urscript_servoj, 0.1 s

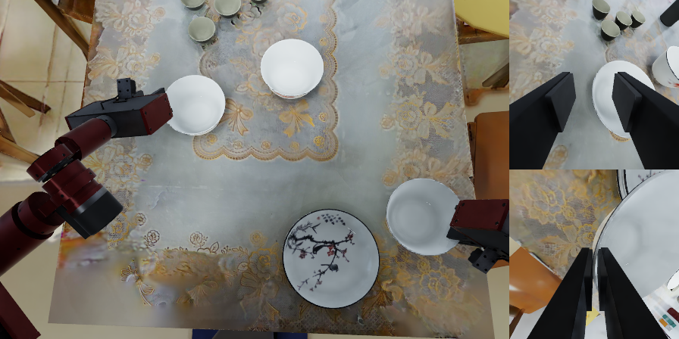R joints 146 -40 38 100 -103 88 -112, 326 -381 132, 14 28 -95, 42 85 31, 4. L joints -112 -96 142 -91 13 73 -61, 570 171 111, 67 -20 -72, 0 -96 27, 37. Camera 264 -62 787, 24 4 -97, 3 -100 -3
servoj([2.5528, -0.7037, 0.6716, 1.7471, -1.7922, 1.5289, -1.9593]) # right
rq_move(241) # right
servoj([-1.9541, -1.6819, 2.4804, -1.5811, 0.2276, 1.2827, -1.0671]) # left
rq_move(133) # left

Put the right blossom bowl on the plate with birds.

servoj([2.5939, -0.8077, 0.6254, 1.7777, -1.7895, 1.5599, -1.9705]) # right
rq_move(255) # right
rq_move(132) # left
